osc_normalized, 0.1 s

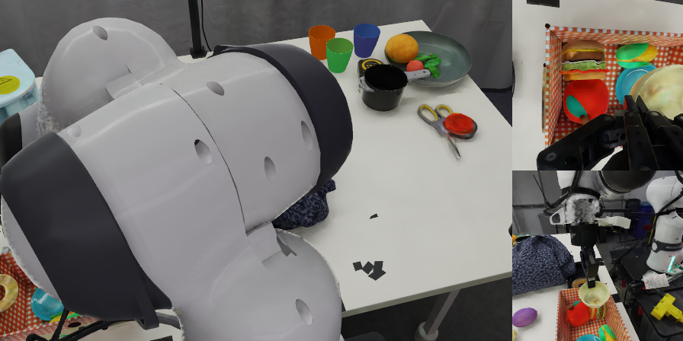R 383 194 181, -3 24 -97, -10 97 24, 4. Camera -175 33 965, 64 -17 -75, -25 -97 0

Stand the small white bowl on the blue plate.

[-0.001, 0.029, -0.005, -0.002, 0.000, -0.015, 1.00]
